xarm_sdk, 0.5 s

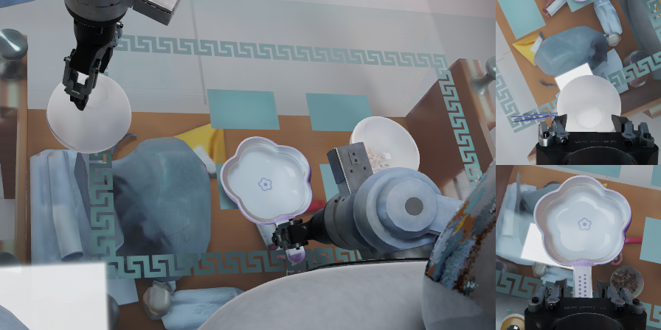R 304 -154 26, 25 5 -97, 20 -98 0, 45. L 492 137 125, 1 -3 -100, -91 42 -2, 67. Camera -1 193 878, 42 -30 -85, -13 -95 27
right.set_servo_cartesian([303.6, -153.7, 26.0, -179.9, -14.9, 11.4])
right.set_gripper_position(367)
left.set_servo_cartesian([492.2, 136.7, 124.8, -178.6, -1.1, -115.1])
left.set_gripper_position(551)

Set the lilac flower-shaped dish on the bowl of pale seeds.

right.set_servo_cartesian([305.1, -154.1, 26.4, -180.1, -15.2, 11.2])
right.set_gripper_position(0)
left.set_servo_cartesian([493.5, 138.4, 125.7, -178.6, -0.7, -115.2])
left.set_gripper_position(553)
